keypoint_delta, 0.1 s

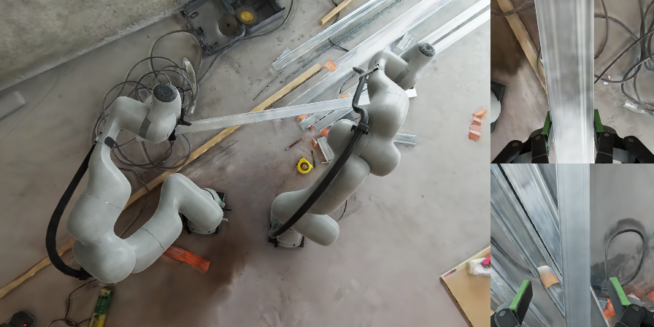R 628 1162 536, -5 100 -2, 23 -1 -97, 91. L -317 1034 304, -24 97 -6, -22 1 97, 49. Camera 1303, 0 99 16, 100 0 0

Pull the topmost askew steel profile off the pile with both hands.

R508512498501500485494500517 L500500500505500480495500520
